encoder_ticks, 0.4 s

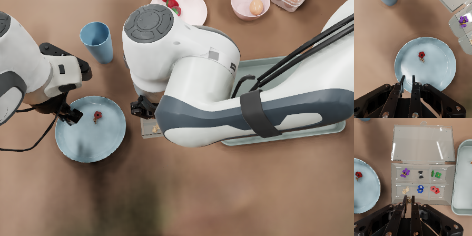R joints 45 45 16 -85 -14 128 63, 376 84 79, -2 0 -100, 2 -100 0, 13. L joints -5 10 -22 -145 13 152 -2, 406 319 75, -1 3 -100, -58 -81 -2, 20. Camera 110 74 750, 36 -4 -93, -13 -99 -1
2564,2563,2227,1087,1889,3509,2765,13,1991,2162,1800,402,2191,3782,2027,20

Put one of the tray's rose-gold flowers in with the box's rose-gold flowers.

2589,2635,2209,1157,1877,3514,2784,0,2000,2159,1789,398,2167,3796,2057,20
